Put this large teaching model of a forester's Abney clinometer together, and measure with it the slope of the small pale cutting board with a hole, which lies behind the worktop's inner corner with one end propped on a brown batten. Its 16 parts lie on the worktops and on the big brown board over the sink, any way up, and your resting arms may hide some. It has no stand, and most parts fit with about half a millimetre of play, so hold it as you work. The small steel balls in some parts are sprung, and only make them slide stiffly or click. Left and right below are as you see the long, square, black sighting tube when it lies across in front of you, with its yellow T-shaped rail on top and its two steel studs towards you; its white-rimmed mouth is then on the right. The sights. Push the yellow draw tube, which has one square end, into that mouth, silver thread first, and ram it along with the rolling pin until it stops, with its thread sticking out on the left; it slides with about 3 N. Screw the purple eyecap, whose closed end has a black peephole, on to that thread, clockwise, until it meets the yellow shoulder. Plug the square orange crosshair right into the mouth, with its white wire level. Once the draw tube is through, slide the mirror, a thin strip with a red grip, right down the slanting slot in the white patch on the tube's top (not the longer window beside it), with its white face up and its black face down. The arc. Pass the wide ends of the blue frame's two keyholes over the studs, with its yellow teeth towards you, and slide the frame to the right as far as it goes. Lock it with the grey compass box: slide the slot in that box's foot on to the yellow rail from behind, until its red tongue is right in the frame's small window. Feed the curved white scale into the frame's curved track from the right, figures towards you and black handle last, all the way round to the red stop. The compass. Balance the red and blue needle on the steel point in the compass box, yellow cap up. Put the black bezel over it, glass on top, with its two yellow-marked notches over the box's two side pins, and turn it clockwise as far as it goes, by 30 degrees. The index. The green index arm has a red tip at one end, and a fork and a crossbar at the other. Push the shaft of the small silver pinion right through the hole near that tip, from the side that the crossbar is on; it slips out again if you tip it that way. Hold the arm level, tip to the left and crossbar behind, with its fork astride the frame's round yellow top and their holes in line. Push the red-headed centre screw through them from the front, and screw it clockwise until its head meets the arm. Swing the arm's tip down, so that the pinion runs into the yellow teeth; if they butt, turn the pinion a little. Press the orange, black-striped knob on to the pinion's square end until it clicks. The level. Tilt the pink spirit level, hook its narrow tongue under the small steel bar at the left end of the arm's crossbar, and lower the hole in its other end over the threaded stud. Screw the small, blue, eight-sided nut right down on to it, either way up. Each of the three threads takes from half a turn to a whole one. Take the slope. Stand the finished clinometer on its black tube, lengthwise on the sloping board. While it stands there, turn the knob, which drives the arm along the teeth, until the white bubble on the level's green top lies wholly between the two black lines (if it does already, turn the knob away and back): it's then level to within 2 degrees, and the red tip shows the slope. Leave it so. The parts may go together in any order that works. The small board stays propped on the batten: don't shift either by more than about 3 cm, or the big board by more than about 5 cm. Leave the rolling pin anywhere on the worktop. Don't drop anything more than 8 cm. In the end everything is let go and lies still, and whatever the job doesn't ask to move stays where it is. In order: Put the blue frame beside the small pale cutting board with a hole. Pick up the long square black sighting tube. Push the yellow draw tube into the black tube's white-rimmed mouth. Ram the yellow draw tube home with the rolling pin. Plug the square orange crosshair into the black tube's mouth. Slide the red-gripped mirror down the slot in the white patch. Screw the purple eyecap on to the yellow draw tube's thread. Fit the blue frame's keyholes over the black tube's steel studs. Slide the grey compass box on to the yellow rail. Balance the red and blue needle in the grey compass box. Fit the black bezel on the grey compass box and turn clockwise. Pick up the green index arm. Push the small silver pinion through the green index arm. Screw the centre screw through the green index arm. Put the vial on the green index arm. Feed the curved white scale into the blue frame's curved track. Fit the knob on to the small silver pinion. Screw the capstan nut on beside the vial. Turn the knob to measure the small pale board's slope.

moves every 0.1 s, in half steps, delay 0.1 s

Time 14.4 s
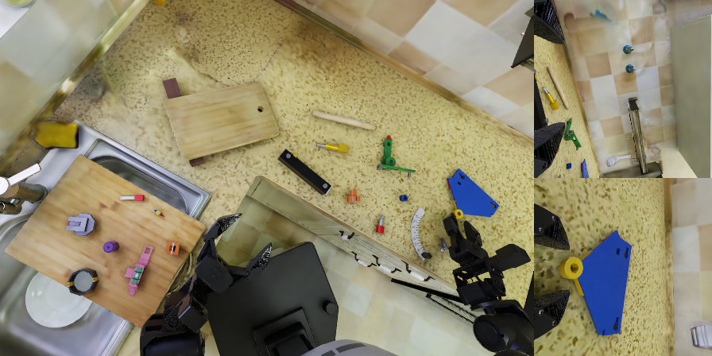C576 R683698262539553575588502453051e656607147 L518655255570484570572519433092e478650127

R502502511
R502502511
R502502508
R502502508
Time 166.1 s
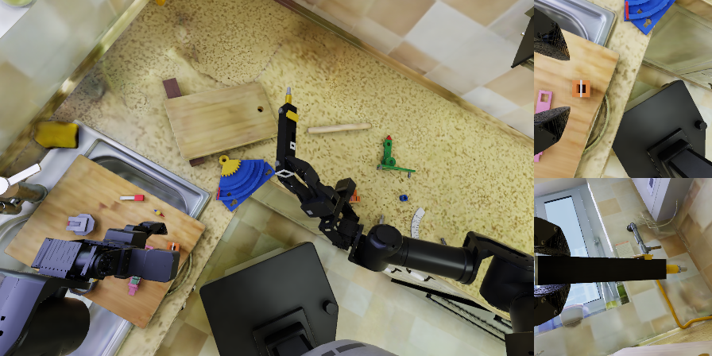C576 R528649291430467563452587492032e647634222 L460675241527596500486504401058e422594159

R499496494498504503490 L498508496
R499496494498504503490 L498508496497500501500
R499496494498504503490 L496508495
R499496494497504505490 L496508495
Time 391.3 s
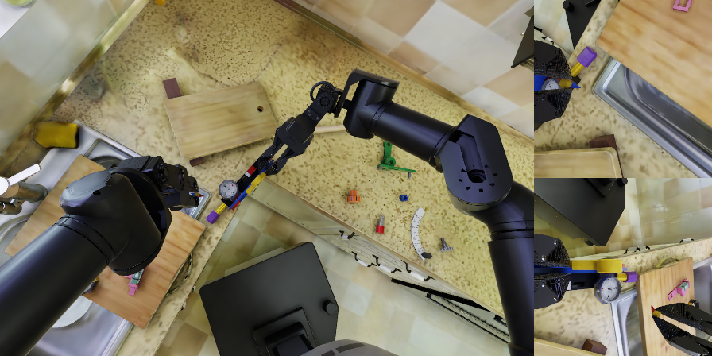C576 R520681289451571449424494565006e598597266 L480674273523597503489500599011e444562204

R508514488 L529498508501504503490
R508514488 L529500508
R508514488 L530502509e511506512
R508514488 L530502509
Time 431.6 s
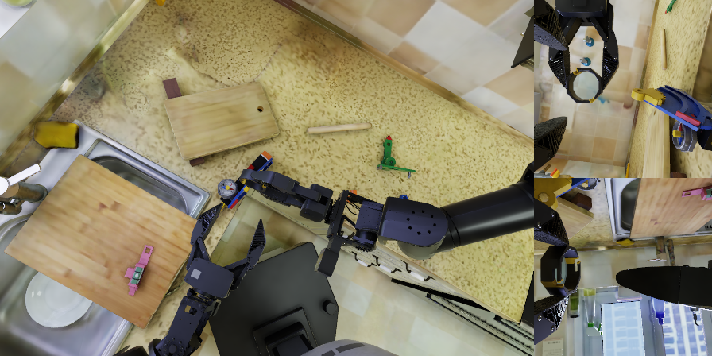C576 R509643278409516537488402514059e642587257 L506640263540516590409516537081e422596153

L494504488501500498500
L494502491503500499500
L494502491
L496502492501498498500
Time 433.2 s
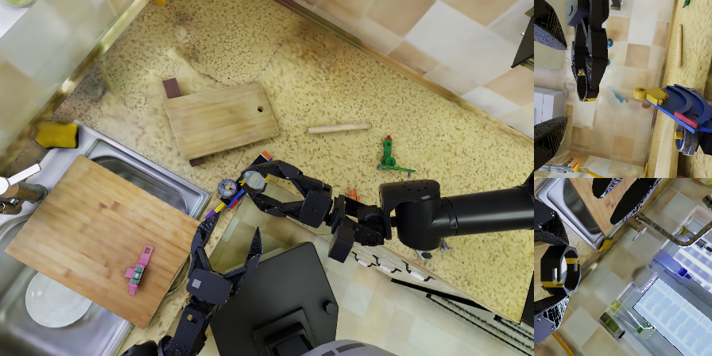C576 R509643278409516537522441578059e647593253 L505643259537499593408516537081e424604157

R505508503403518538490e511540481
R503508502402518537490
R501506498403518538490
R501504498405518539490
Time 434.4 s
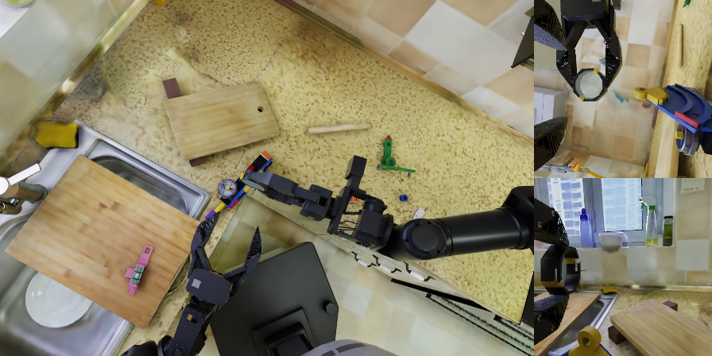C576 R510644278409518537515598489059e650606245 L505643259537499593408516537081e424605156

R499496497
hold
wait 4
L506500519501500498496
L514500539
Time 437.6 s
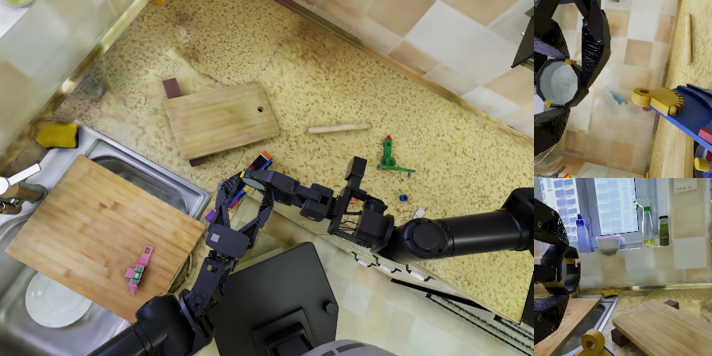C576 R510643279409517538513598486059e651607245 L513643280538498593409517537059e429610173

R498500499499500502516
R498500499499500502515
R498502499500500500514
R502500504500500500506
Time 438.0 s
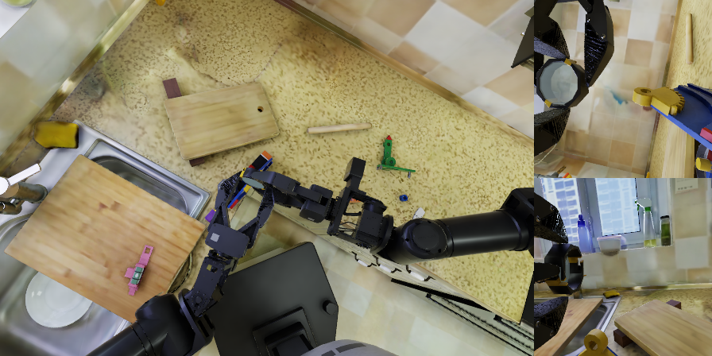C576 R509643278409517537512598486069e650607245 L513643280537498593409517537059e429610174

R502500504
R501500506
R501498506
hold
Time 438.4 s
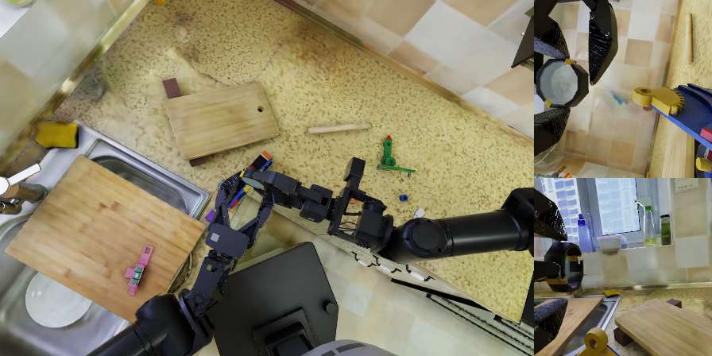C576 R509643278409517537512598485073e651607245 L513643280537498593409517537059e429610174

R511496498
R523496491
R528496488
R518500488
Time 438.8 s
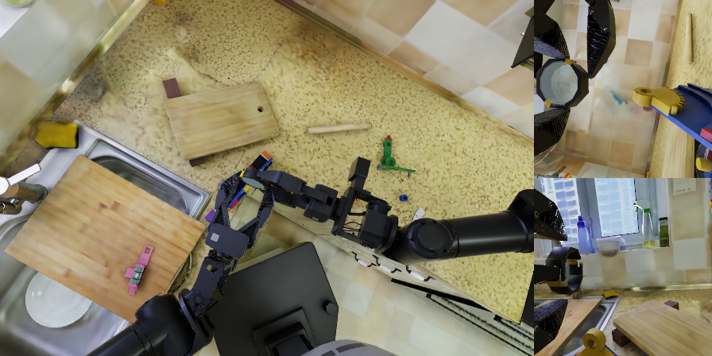C576 R512642278409516537512598486073e653605243 L513643280537498593409517537059e429610174

R518500488 L499502497
R522500486501498498500
R529500486
R529500486 L501502498499502502490
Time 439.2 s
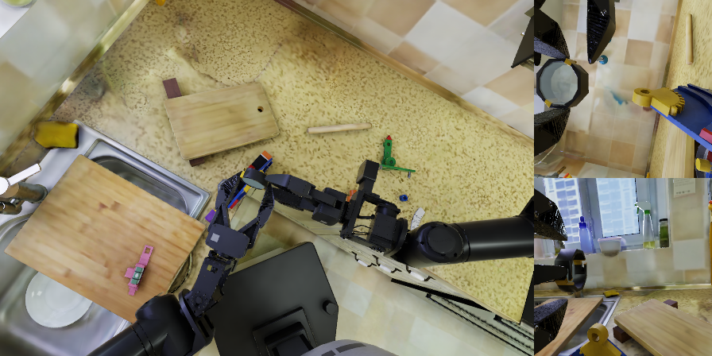C576 R516641276409517537512598487073e657602241 L513643280538498593409517537059e429610173

R526500487502500501500
R522506489510494500460 L499508494499506509490
R520514492518488498460 L501514488498510513490
R513522506526486498461 L501518484496516519490
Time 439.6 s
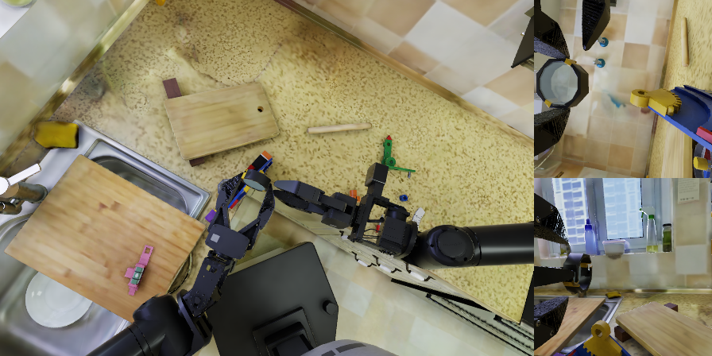C576 R521641273407514535512599493056e660600238 L514644279541500591409514540059e429609173

R503526514530482499479 L505520482494518523490
R496526517532482500491 L500518483494518523490
R495524518533482498500 L503518482495518521490
R494524515533480498500 L500520483494518523490
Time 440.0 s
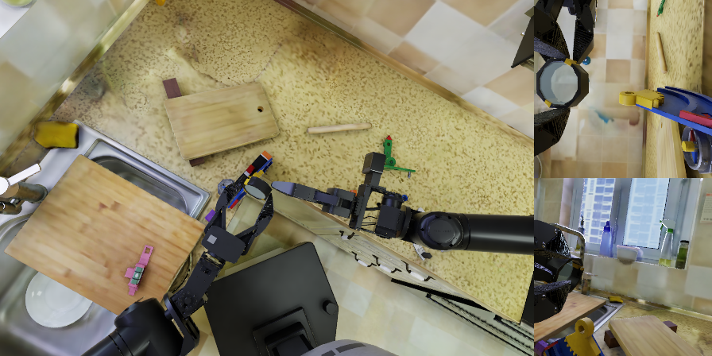C576 R521645276403507525512598516027e659600239 L515648275551511585414502551059e426603170

R495522518533480498500 L501518481494520523490
R496524519531480497500 L497514483494518523490
R495522518530480499500 L494516484494518523490
R497524518530480499500 L495516487494518520490
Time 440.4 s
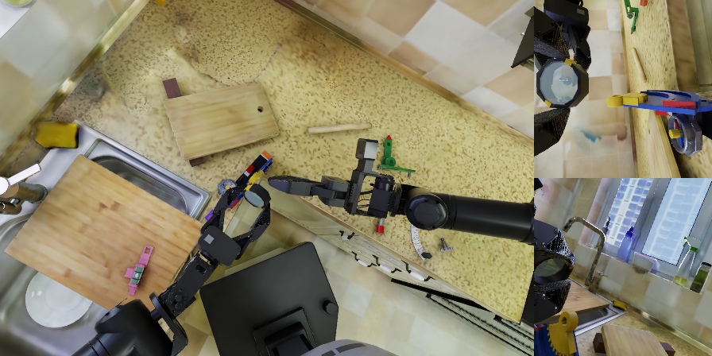C576 R520649278401503512508591540027e654603243 L515653271560523577423492563059e424597168

R500526514531478497500 L491516492492518522490
R503526514531478497500 L490514493492518522490
R500524514529478496500 L489510498494518523490
R500526514529478496500 L488512499494518523490
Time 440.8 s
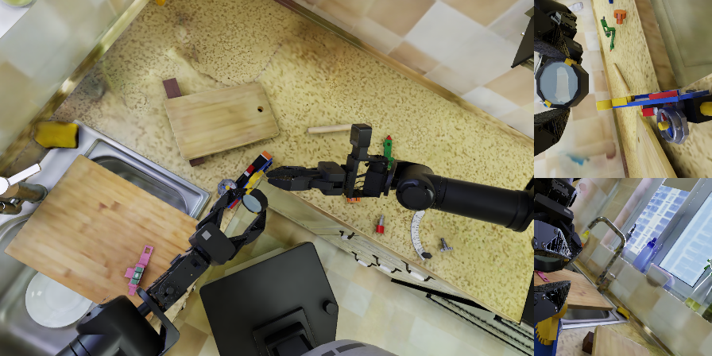C576 R520653281400503496501580560027e649604247 L514656269565537567434485573059e423592168

R501524516529478496500 L487512501494518523490e500484510
R503526514528478495500 L486510503492518522490e501484513
R503524514528476495500 L487504505492518522490
R501522516529476496500 L486500510494518523490
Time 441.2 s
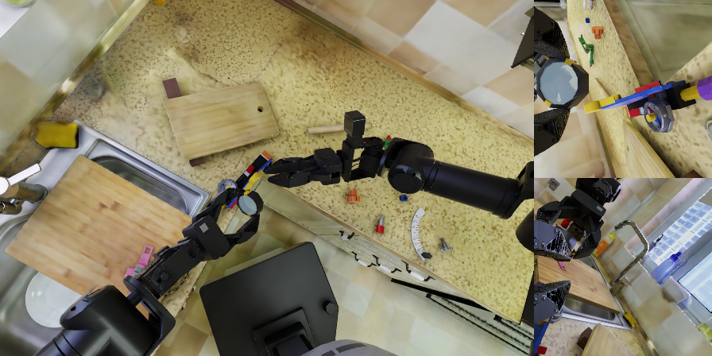C576 R521657283402508481491566575027e642605252 L512660268566551555447480582059e423588170

R502522518529476496500 L484500509494518523490
R501522516529476493500 L479502510493518524490
R501522516529476493500 L476506510492518526490
R501518516528476495500 L475506512492518526490
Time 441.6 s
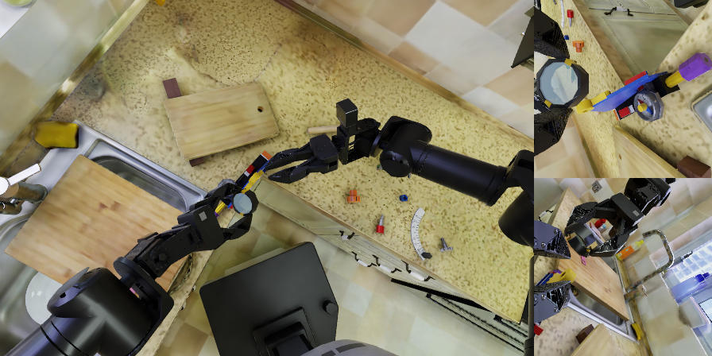C576 R521662285407517466478550584027e634606256 L509662268563564543462478590059e424583175

R501522516526476494500 L474508509491516523490
R500522514527476492500 L473510511490516525490
R500520514527476492500 L473514511490516525490
R501518516527474492500 L477510516490516525490
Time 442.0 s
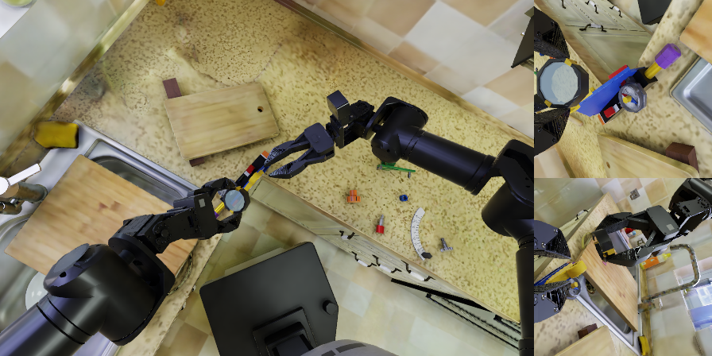C576 R522666288417530453462532587027e624605260 L503664270555578529479479595059e428578184

R501518516527474492500 L475512515489516526490
R500518517527476492500e452504510 L478512518491518528490
R501518516526476491500e451504508 L476512520489516526490e532486549
R499514516526476491500 L479514520489516526490e535490551
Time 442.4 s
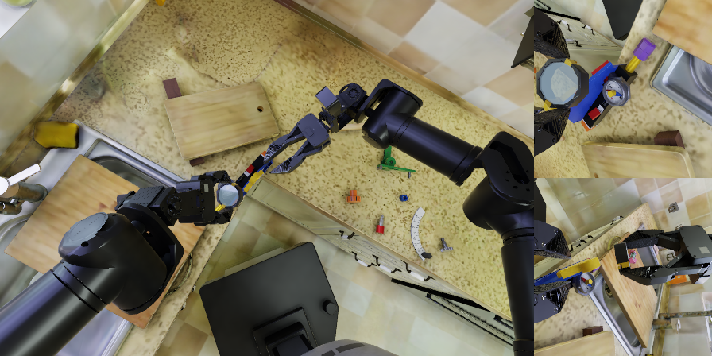C576 R523670291429545446448518583027e614605263 L498667272542589516494485599059e434574194

R500516514527474492500 L485514521490516525490
R499512516525476493500 L491516520490516525490
R501514513523480491500 L492518519491514523490
R500510510517486493500 L495514514493510517490
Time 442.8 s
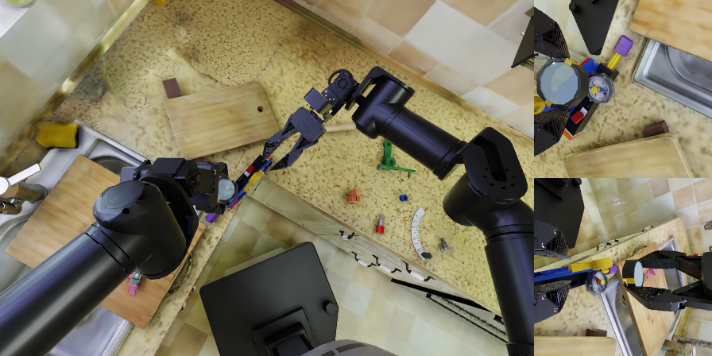C576 R523672293440557443436508576027e605605264 L497670276529595507506491599059e440572202

R502506508513488495500 L498514511494506513490
R503508507512488494500 L500514510494506513490
R500508507511488495500 L502514508494508513490
R500506507511490495500 L503514507495508511490
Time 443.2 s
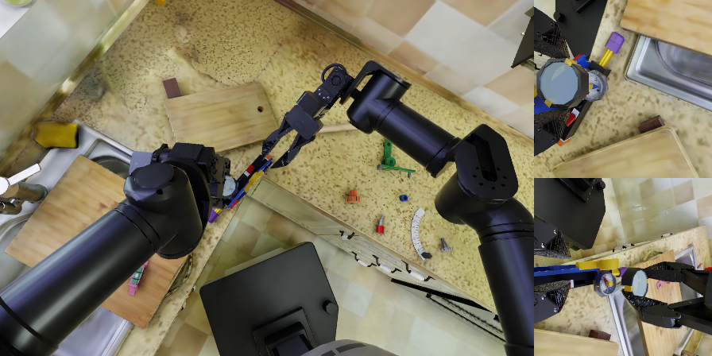C576 R523673294448564444429503570027e600604264 L497673278520598502513496599059e447572209

R499506504507494497500 L501510506497504508490
R501502503506496499500 L501510503
R500504500504496498500 L499510502498502503490
R502502501 L497512501497502505490
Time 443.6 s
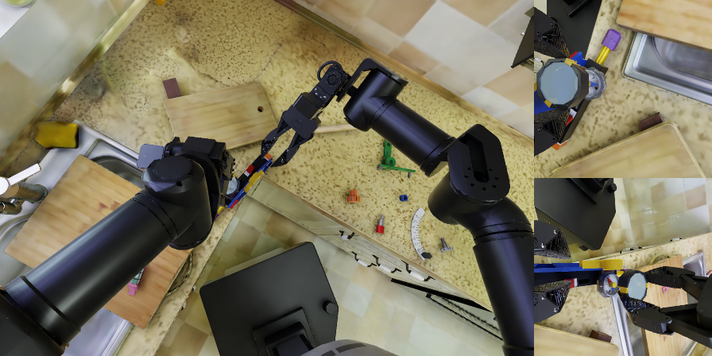C576 R523674295451568445426501567027e597604264 L497675279516599499516498599059e451572212

R501502503503498499500 L500512500
R501502503503498499500 L500510500
R500502500504498498500 L499510502499500504490
R500502500 L499508502
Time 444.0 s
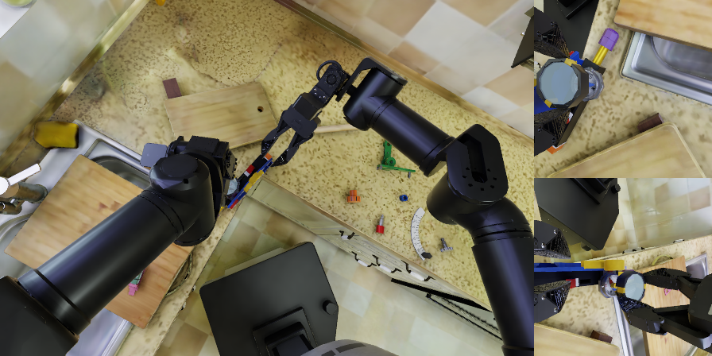C576 R523675295452569446425500566027e596604264 L497677279514599498517499599059e452573213

R502502501501496498500e491500499 L500508500498502503490
R503504502 L497508501
R498504499 L499508502
L498508499
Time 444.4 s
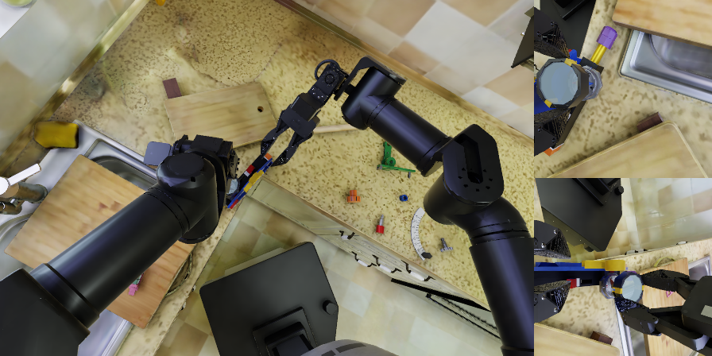C576 R523675296454570445424500565027e594604264 L498678280513599498518500598059e454574214

L498508499
L498508499
L500508500
L500508500
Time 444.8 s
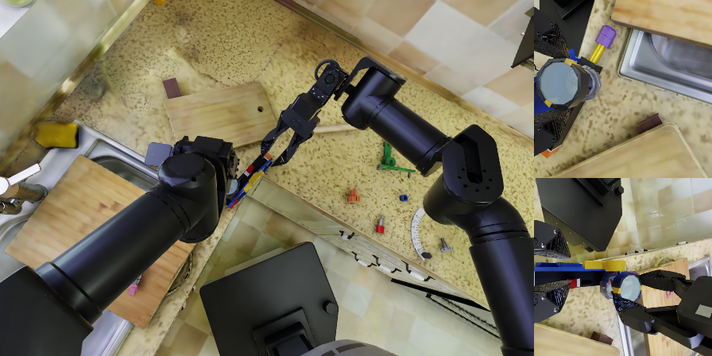C576 R523675296454570445424500565027e594604264 L498680279513599497518500598059e454575215

L499506502
L497502501
hold
hold
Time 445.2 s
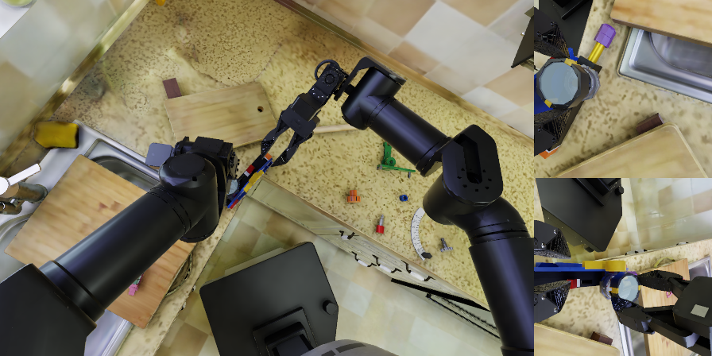C576 R523675295454570445424500565027e595604264 L498681280513599497518501598059e454575215

hold
R496506495503500499491 L498504499
R493512493503500499491 L498506499
R494512491501500498493 L498508499
R495512494 L498508499
R496512492 L498506499
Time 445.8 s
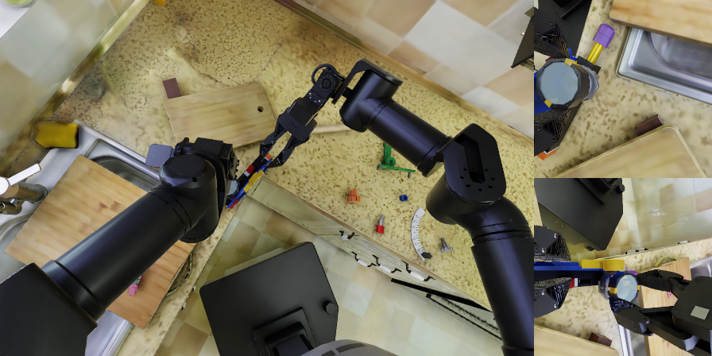C576 R522677294454571446424500565019e596604264 L497682279513599497518501598059e454576215

R499512494 L500506500
R497512493 L499506502
R496510495 L500504500499500502490
R498510496 L498504499
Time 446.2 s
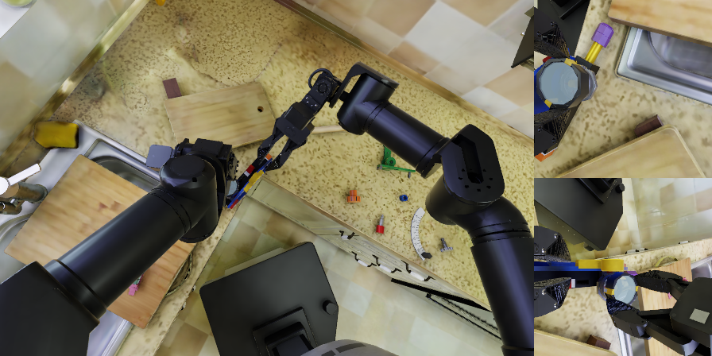C576 R521678293454571446424500565018e596604264 L497683279512599497518501598059e454576215

R498510496
R498510496 L497504501
R498508496 Le497512498
R498506496 Le495512497
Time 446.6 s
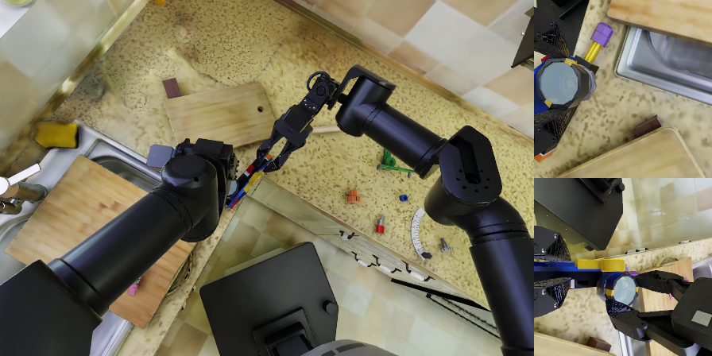C576 R520680292454571446424500565018e595605264 L497683279512599497518501598059e455577215

R498508496
R498508496
R498508496
R498506496
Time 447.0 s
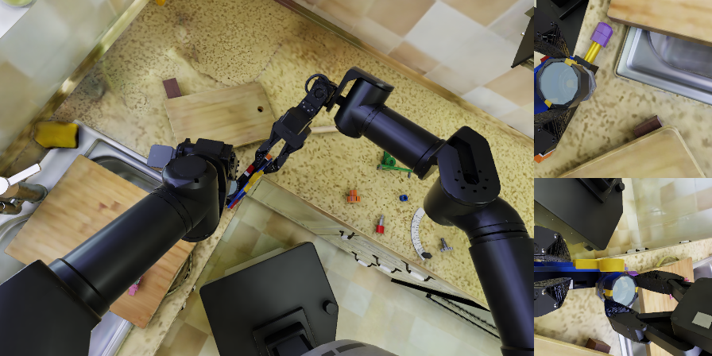C576 R519681291454571446424500565018e595605264 L497683279512599497518501598059e454578215

R498506496
R498508496
R499508497
R499504497499500497481
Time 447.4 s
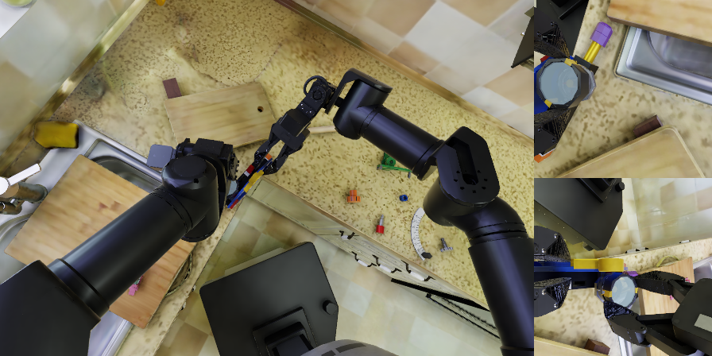C576 R519682290454571446424500565018e595605264 L497683279512599497518501598059e454578215

R502502501499500497481
R500500500501500498488
R501500503501500498494
R502500501500500500494
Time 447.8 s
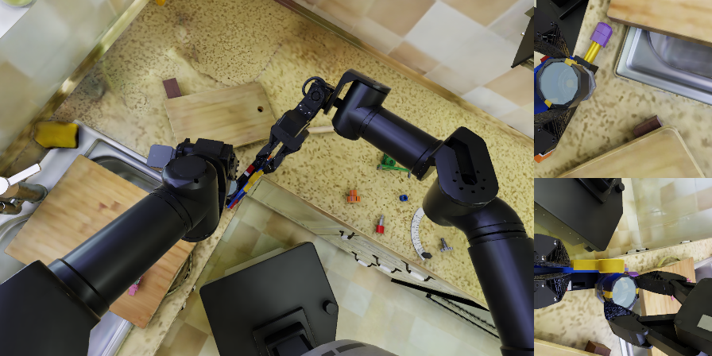C576 R519682290455571446424501565006e595605264 L497683279512599497518501598059e454578215

R502500501500500500494
R502502501
R500504500
hold
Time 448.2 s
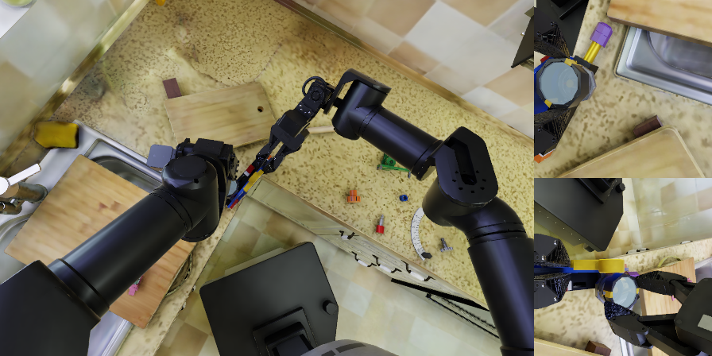C576 R519682290455571446424501565006e595605264 L497683279512599497518501598059e454578215

hold
hold
hold
L501504498500500500507
L501506498
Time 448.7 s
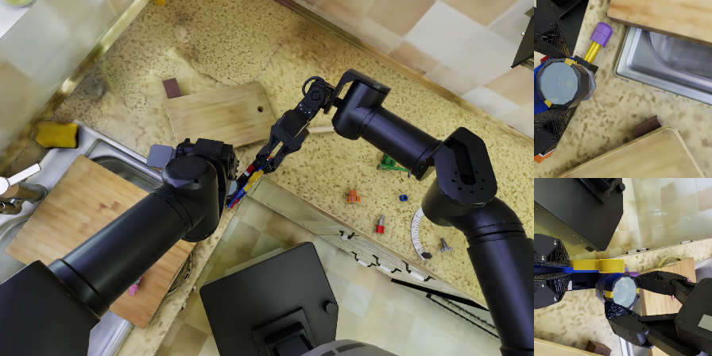C576 R519682290455571446424501565006e594605263 L497684279512599497518501598059e454578215

L501510498
L500512500
L500516500
L502516501
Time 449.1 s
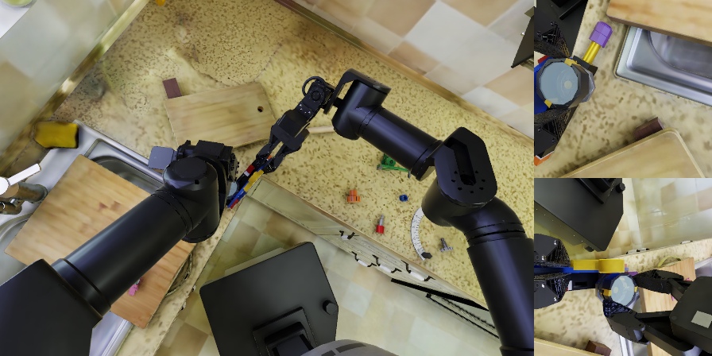C576 R519682290455571446424501565006e594606263 L497685279512599497517501598059e454579215

L502512501
L502512501
L500514500
L501512498
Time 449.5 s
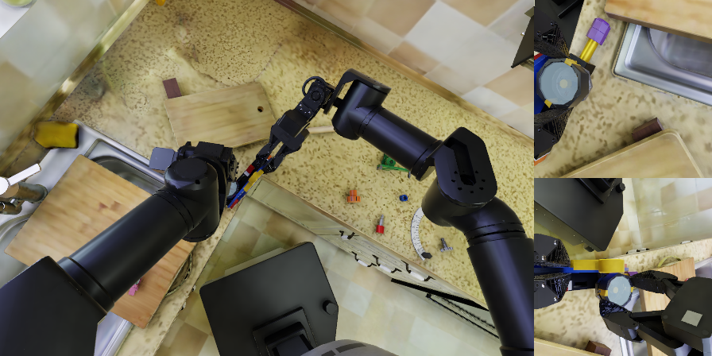C576 R519682290455571446424501565006e594606263 L497688279512599497517501598059e455581215

L500510500
L502508501
L500506500
Le497510498
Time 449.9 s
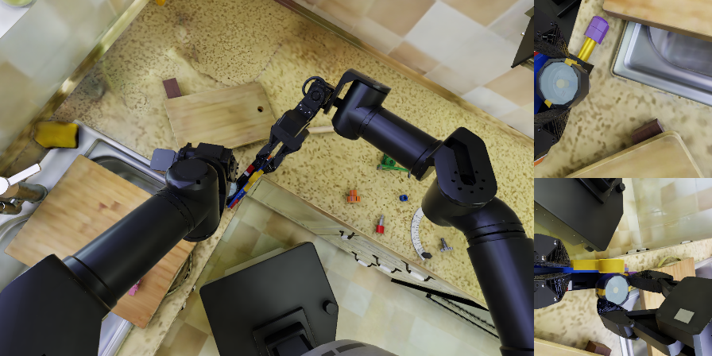C576 R519682290455571446424501565006e594606263 L497689279512599497517501598059e455582216

Le497510498
hold
hold
hold
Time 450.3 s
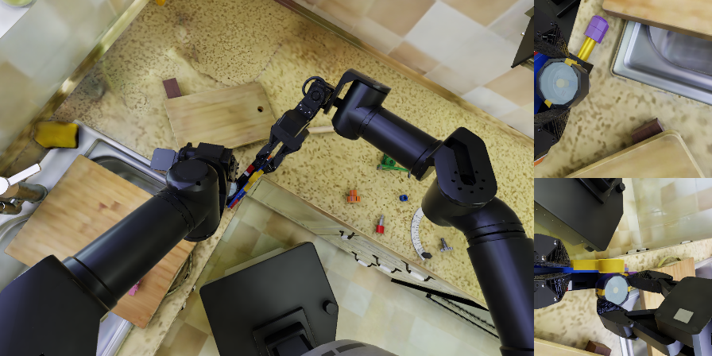C576 R519682290455571446424501565006e594606263 L497689279512599497518501598059e455583215

L501502498500512500500
L501502498500522500500
L499502497500530500500
L499502497500536500500
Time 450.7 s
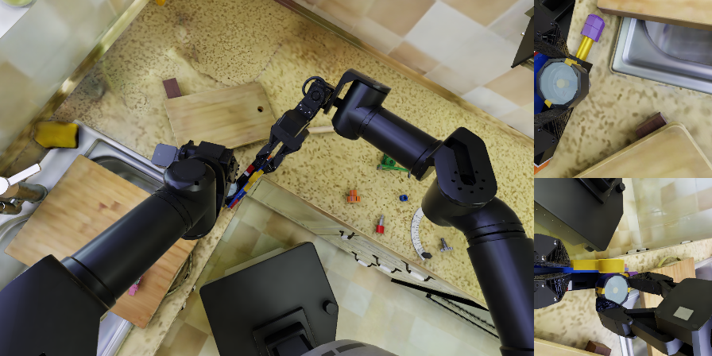C576 R519682290455571446424501565006e594606263 L497689279512599496531500595059e455583216

L498502499500538500500
L498502499500536500500
L500502500500536500500
L498502499499536502500
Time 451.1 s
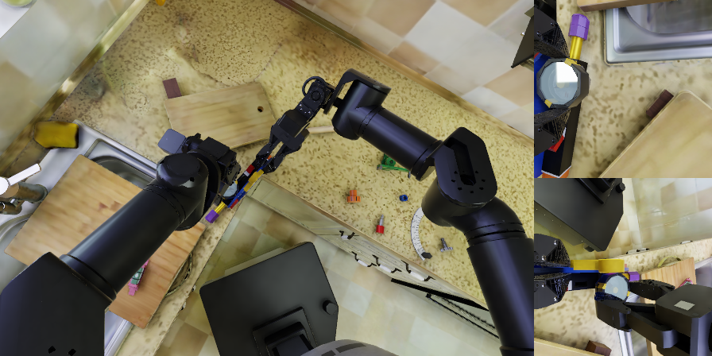C576 R519682290455571446424501565006e594606263 L497689279511599494552500585059e456583216

L498502499499536502500
L500502500500534500500
L500502500500526500500
L498502499500520500500e521494512
